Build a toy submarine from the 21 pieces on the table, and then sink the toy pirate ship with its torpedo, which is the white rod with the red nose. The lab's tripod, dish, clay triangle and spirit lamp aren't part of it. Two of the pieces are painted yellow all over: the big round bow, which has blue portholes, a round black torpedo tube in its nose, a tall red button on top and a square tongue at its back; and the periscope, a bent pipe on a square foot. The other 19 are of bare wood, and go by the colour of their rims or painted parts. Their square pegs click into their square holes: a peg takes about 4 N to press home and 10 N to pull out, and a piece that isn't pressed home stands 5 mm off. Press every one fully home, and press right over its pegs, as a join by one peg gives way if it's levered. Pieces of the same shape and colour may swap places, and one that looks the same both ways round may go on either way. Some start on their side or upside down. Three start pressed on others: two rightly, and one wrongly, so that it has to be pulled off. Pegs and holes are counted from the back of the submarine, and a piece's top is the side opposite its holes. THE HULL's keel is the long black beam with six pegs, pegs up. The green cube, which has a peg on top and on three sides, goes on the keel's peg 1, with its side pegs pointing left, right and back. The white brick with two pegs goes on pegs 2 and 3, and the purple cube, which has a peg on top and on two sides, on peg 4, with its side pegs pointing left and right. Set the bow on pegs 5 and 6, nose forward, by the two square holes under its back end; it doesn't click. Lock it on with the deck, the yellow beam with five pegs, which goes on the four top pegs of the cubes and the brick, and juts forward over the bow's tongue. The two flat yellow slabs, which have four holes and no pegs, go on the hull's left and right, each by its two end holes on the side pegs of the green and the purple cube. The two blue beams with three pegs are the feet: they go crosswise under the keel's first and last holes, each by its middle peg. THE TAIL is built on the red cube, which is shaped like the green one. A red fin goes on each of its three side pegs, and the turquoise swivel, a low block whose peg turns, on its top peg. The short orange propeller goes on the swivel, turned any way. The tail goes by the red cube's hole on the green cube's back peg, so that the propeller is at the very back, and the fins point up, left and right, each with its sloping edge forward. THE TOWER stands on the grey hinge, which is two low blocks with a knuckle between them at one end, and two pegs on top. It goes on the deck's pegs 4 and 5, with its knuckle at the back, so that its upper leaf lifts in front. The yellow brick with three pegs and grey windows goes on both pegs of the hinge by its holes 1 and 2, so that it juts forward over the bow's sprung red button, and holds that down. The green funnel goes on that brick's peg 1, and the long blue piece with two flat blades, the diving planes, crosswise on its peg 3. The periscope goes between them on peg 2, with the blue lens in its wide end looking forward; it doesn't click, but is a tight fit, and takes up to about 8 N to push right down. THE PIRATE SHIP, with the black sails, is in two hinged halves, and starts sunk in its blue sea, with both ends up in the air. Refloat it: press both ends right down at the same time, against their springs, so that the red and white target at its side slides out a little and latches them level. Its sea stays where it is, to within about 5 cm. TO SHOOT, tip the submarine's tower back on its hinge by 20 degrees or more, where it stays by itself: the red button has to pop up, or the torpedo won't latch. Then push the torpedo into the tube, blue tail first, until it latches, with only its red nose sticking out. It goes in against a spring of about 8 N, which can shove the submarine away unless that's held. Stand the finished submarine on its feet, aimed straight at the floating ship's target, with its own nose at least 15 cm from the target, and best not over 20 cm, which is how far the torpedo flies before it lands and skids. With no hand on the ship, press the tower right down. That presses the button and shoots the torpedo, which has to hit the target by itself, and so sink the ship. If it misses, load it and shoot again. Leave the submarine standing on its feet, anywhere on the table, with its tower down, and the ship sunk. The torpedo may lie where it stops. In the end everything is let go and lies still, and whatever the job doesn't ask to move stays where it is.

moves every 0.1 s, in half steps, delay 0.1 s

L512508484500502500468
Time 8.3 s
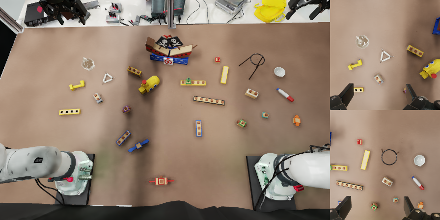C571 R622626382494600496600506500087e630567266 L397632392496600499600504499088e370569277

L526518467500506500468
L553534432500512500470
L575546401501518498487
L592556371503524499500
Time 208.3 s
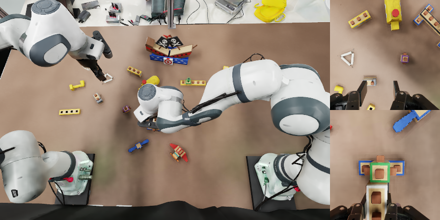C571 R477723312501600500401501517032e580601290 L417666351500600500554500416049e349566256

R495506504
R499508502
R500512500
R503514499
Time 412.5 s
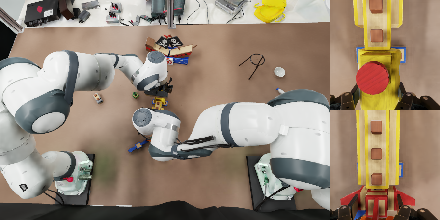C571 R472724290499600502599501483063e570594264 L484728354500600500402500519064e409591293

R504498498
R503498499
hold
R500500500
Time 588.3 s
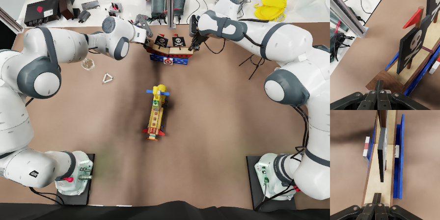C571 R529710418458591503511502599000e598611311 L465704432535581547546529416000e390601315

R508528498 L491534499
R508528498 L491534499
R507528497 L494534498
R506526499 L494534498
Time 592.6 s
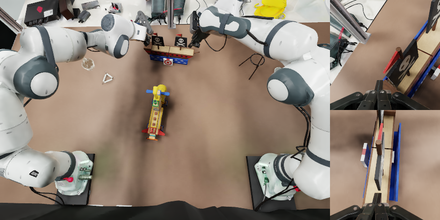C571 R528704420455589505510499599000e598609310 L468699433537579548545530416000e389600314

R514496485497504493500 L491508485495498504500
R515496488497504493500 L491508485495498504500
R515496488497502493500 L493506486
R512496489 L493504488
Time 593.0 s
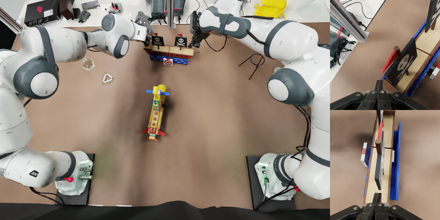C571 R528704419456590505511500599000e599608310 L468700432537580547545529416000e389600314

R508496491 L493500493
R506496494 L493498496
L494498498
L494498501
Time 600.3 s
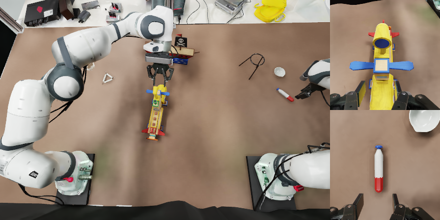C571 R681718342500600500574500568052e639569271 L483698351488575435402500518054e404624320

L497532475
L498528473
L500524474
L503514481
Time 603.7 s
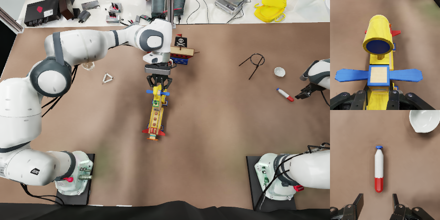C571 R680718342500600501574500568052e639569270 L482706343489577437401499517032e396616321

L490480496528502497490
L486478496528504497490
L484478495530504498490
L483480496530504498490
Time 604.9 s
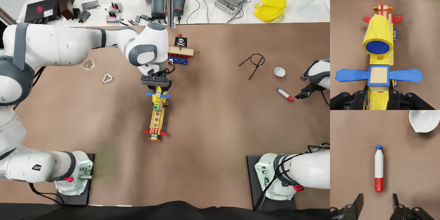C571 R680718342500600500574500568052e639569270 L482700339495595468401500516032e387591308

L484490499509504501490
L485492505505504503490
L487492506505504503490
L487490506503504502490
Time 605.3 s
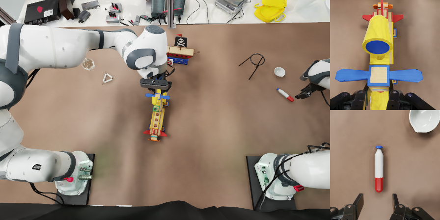C571 R680718342500600500574500568052e639569270 L482699338496596471401501516032e386588305

L487490506503504502490
L487490506503504502490
L487492506503504502490
L487492506502504504490
L487492506504504505490
L488492507504504505490
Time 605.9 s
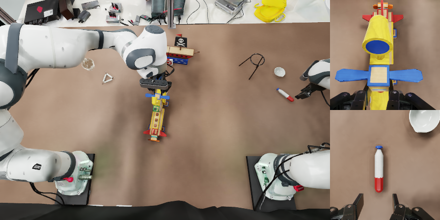C571 R680718342500600500574500568052e639569270 L482699338496596471401501516032e386588305

L488492507502504504490
L487492509
L490492508
L496492507
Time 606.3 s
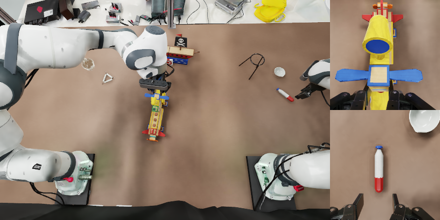C571 R680718342500600500574500568052e639569270 L481699338495596472401499517032e385588305

L501494506
L504494505
L505496503
L505496503
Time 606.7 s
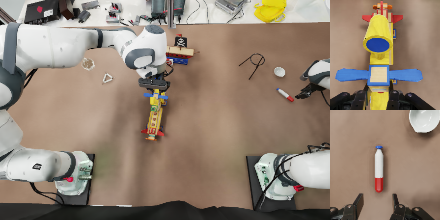C571 R680718342500600500574500568052e639569270 L480698339493596473401498517032e385587305

L506498502
L506498502
L506498502
L506498502
Re499500502 L506498502
Re500500500 L506498502
Re500500500 L506500502
Re500500500 L506500499
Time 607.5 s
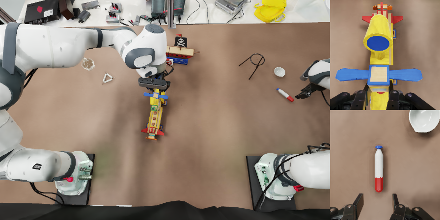C571 R681718342500600500574500568052e639569270 L480698339494596473402499518032e385587305

L504502498
L504502498
L504502498
L504502498
L504502498
L504502498
L504502498
L504502498
R500512500 L504502498
R500526500 L504502498
R500538500 L503504499
R502548501 L503504499
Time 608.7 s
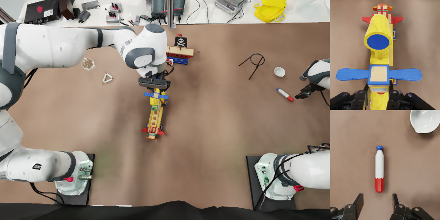C571 R680718342500600500574500568052e639569271 L480697339494596473402499518032e385587305

R506556502
R512558503
R515558502
R517556504
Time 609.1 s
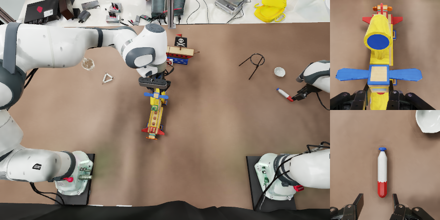C571 R678722341499600500574501567052e638570274 L480697339494596473402499518032e385588305

R516552505
R517548506
R516546508
R518542509
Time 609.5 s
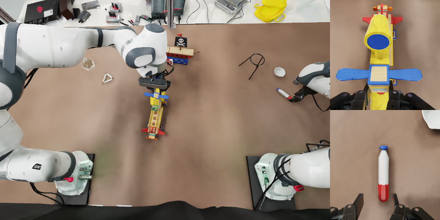C571 R678727341499600500574501567052e638572279 L480697339494596473402499518032e385588305

R518536509
R518534509
R518534509
R519534507
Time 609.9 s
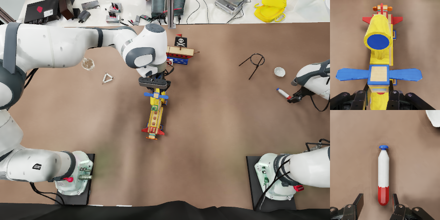C571 R678730341499600499574501567052e638574282 L480697339494596473402499518032e385588305

R519534507
R519532507
R517530506
R517526506
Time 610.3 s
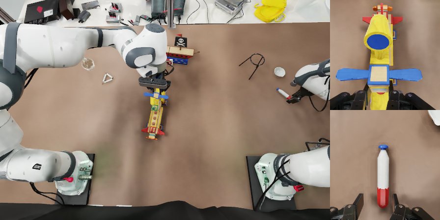C571 R678732341499600500574501568052e639575284 L480697339494596473402499518032e385588305

R517524506
R517522506
R517520506
R516518505499502497460
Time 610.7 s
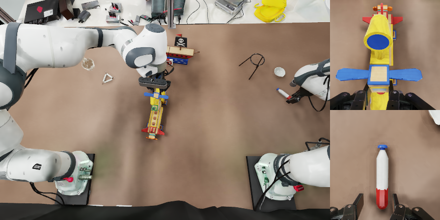C571 R678733341499600500574501568052e639576285 L480697339494596472402499518032e385588305

R512514503498502499460
R505508503498500499460
R502502504500500500465
R499498502500500500479
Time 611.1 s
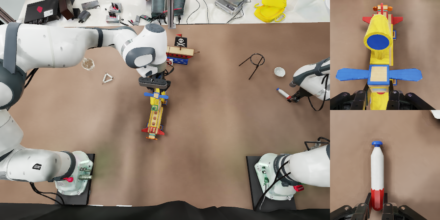C571 R680736342500600500574500567021e639577288 L480697339494596472402499518032e385588305

R497494498500500500479
R497494498500500500479
R497494498
R497494498
R497494498
R497494498
R497494498
R497494498
R497494498
R497494498
R497494498
R497494498
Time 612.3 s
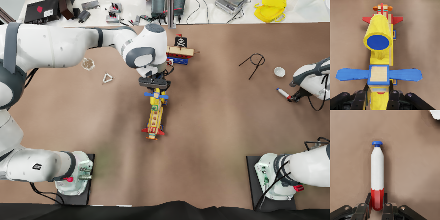C571 R680736342500600500574500567021e639577288 L480697339494596472402499518032e385588305

R498494496
R498496496
R498496496
R496496495
R496498495
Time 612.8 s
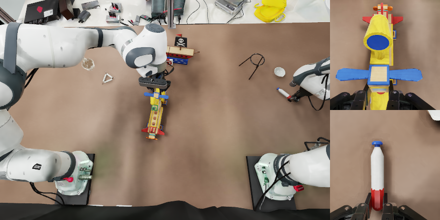C571 R680735342500600500574500567021e639577288 L480698339494596472402499518032e385588305

R498498496
hold
hold
hold
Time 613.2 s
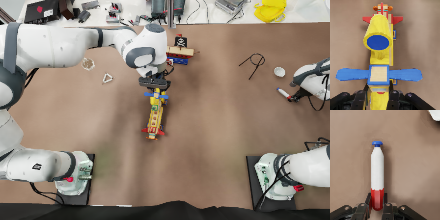C571 R680735342500600500574500567021e639577287 L480698339494596473402499518032e385588305

hold
R501480498 L499502497
R501458498 L498502496
R470428509502496501490 L496504495
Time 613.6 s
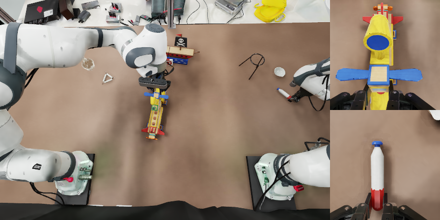C571 R680734341500600499574500567021e638576286 L480698339494596473402499518032e385588305

R438408520502490504490 L494504494502498501490
R382418532504478505490 L494504494502498501518
R344434540505468508490 L494504494502498501518
R322460545506460509490 L494504494501498503518
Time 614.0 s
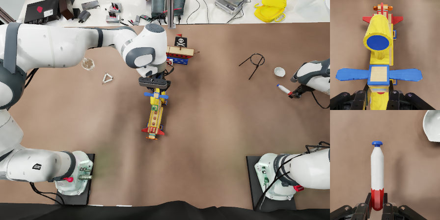C571 R672723344500600499569501572021e636571277 L481698339494596472402499517035e385588305

R318480547505454508490 L492504495501500503511
R321490550505448508490 L486478503
R325496552505444508490 L486452515
R327494556505438508490 L487404525
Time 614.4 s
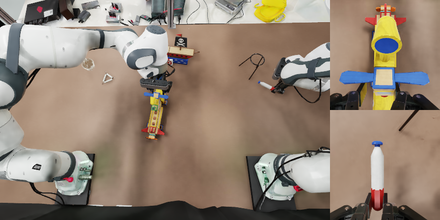C571 R644719350496600501550501586021e631569271 L482698338495596472401500517050e386588305

R325492562507436512490 L488360533
R324492568507432512490 L486318522507502504536
R323496569507430512490 L483294508511504502536
R322502571507428512490 L470314455522506500535
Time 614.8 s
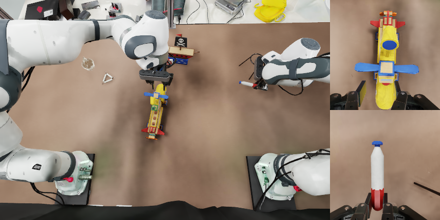C571 R618716356492600502519499598021e626569271 L484683341496596472401500515058e385585301

R319510572507428512490 L456342405529506499521
R315516574510426511490 L436420366539506501508
R312518575510426511490 L420492354547504504500
R364522558505448510490 L413536399546502510500
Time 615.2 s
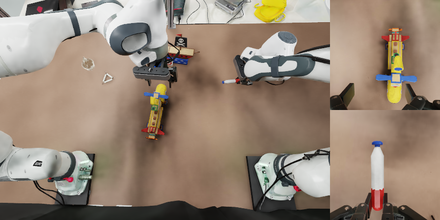C571 R593712364488599504482494598021e620571275 L488659327504598479402507516086e382573282

R361522558505448510490 L403600436555498511500
R352520560507442512490 L414634464557498508500
R328514566510434511490 L431664470554500501500
R305514568511430512490 L442678468549500501500
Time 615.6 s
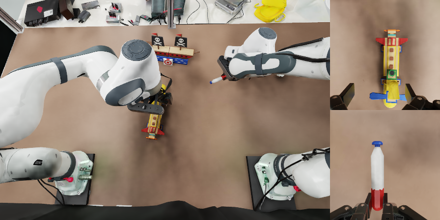C571 R573712370484599505454488588021e615574281 L481671313503600501402503517086e384566249

R296516567511430512490 L452668472540500500500
R298520568512430510490 L461652480534500503500
R303522571513432509490 L469624492524502503500
R304522572513436509490 L482606498512502503500
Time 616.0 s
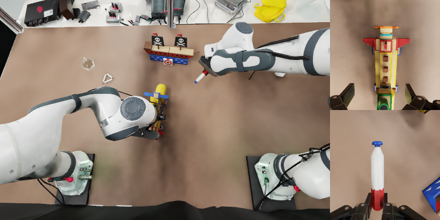C571 R549709376479597506430480569021e609579286 L476694306505598520401502517086e386567241

R303524574512440508490 L491580504
R302524573512442508490 L494562510
R302528573512448508490 L492538512
R303532571510452506490 L491522511
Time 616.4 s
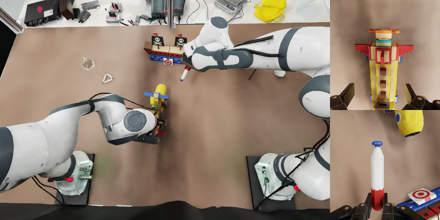C571 R523708384475597507413475543021e601588294 L475708305506597524401502516086e394569245

R320550566507460507490 L490514508504504505500
R337566562506466506490 L491510506504504505500
R383592549503478507490 L490510508504504505500
R423610539500486507490 L490510508504502505500
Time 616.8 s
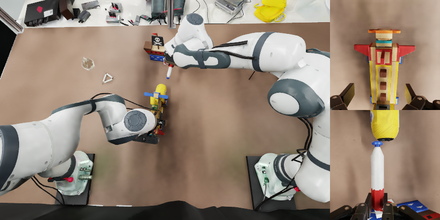C571 R497709391473596507406472521021e589605302 L475710305506597524401502516086e395570246

R457606527498492506490 L489510510504502505500
R474592522498494506490 L491508511504502505500
R478562517500496507490 L494506510504502505500
R479538515500498507490 L497502508
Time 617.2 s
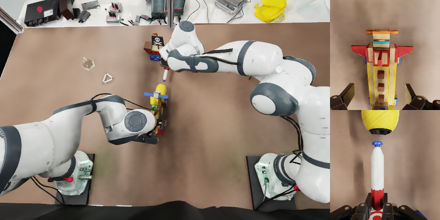C571 R492721394473596506406472518021e585617306 L474711305505597524401501517086e395570245

R479526510500498507490 L500500504
R480522509500498507490 L503498502
R481524507500498507490 L504496500
R482526505498498506490 L506494499
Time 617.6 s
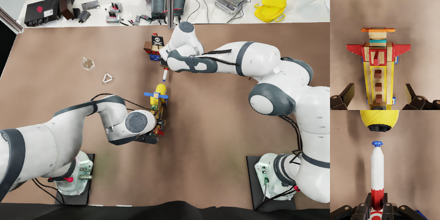C571 R492722395473596506406472518021e584619307 L473711306503597526401499517086e397571244

R482524505498498506490 L506494499
R485520505498498506490 L506494499
R488512504 L504496500
R493502503
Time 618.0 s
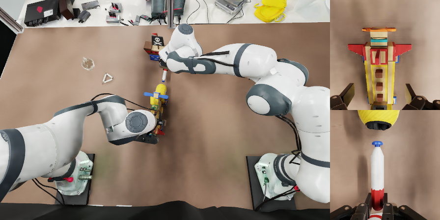C571 R490725395472596506406471517021e584621307 L474711306504597526402499517086e397571244

R499494502
R501490498
R503492495
R503496492
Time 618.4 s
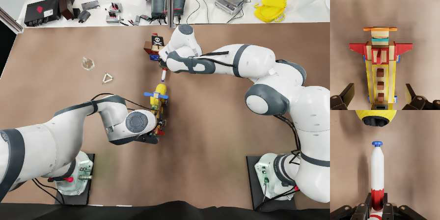C571 R489726396470595506406469516021e584623308 L474711306504596526402499517086e397571244

R504498490
R504498490
R505498492
R504498493
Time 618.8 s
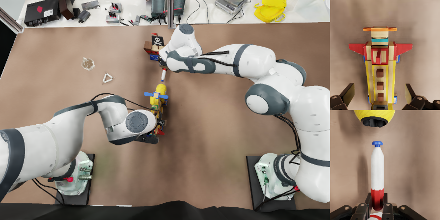C571 R489725396469595506407468517021e584623308 L474711306504596526402499517086e397571244

R506498494
R506498494
R506498494
R506498494
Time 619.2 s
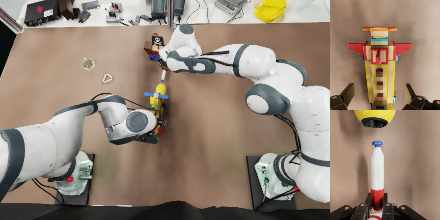C571 R489725396469595506407469517021e584623308 L474711306503597526401499517086e397571244

R505498496
hold
hold
R502502504
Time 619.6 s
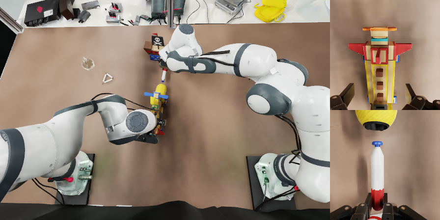C571 R489725395470595505406469516021e584622308 L474711306503597526401499517086e397571244

R502502504
hold
hold
hold
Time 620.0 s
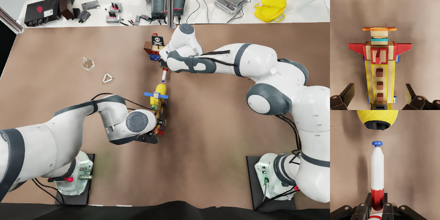C571 R490725395470595505406469517021e584622308 L474711306503597526401499517086e397571244

Le498498503
L500500500e499500502
Le500500500
Le500500500
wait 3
